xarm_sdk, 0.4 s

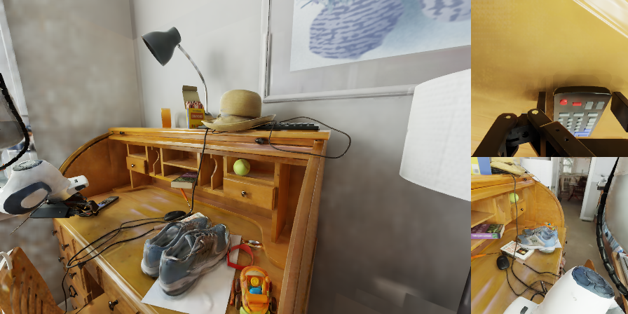R 453 397 9, 42 32 -85, -61 79 0, 70. Camera 311 -596 437, 78 59 -19, 61 -80 1
arm.set_servo_cartesian([452.6, 396.9, 9.1, -179.9, 32.0, -142.1])
arm.set_gripper_position(676)

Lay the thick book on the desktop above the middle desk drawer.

arm.set_servo_cartesian([452.5, 368.2, 79.0, -183.6, 33.7, -148.8])
arm.set_gripper_position(677)
